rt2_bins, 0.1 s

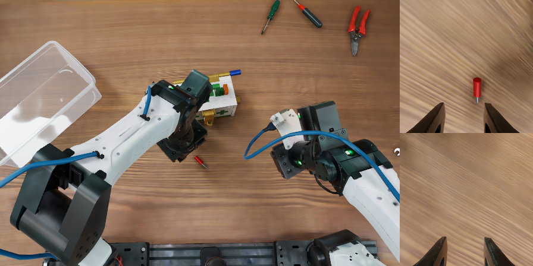R 231 -163 101, 29 22 -93, 47 -88 -7, 30. L 248 56 67, -12 -10 -99, 64 -76 0, 31. Camera 62 27 786, 31 0 -95, -2 -100 0

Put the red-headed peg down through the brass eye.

0 129 118 132 124 134 125 173 128 126 127 128 129 130 174
